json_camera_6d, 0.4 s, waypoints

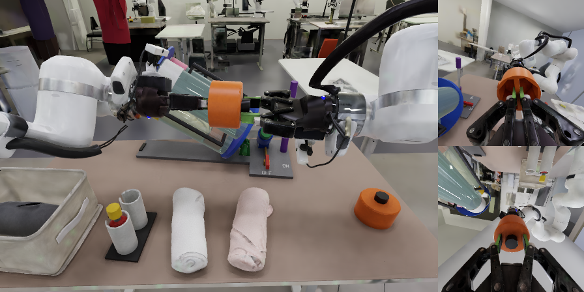R 58 -77 515, -99 -7 13, -14 67 -73, 55. L -8 -88 521, 99 8 -11, -12 15 -98, 11. Camera 568, -2 -82 -57
{"right": {"position": [0.058, -0.077, 0.515], "rotation": [0.039, 0.739, 0.673, -0.140, 0.671, -0.728], "gripper": 0.055}, "left": {"position": [-0.008, -0.088, 0.521], "rotation": [0.061, -0.985, -0.162, -0.119, 0.154, -0.981], "gripper": 0.011}}

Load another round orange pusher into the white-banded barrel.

{"right": {"position": [0.060, -0.077, 0.516], "rotation": [0.040, 0.739, 0.673, -0.141, 0.671, -0.728], "gripper": 0.055}, "left": {"position": [-0.010, -0.088, 0.522], "rotation": [0.059, -0.985, -0.161, -0.119, 0.153, -0.981], "gripper": 0.000}}
